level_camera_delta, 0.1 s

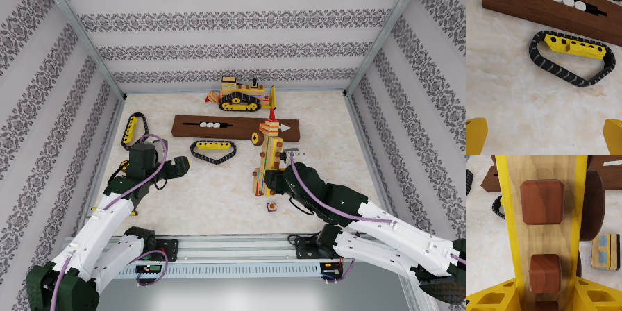R 119 646 303, -41 59 69, 91 34 25, 31. L -220 706 368, 28 69 66, 94 -35 -4, 84. Camera 848, -1 87 49, 100 1 0

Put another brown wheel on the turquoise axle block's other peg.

R503501500499502499469 L461509493489489512501
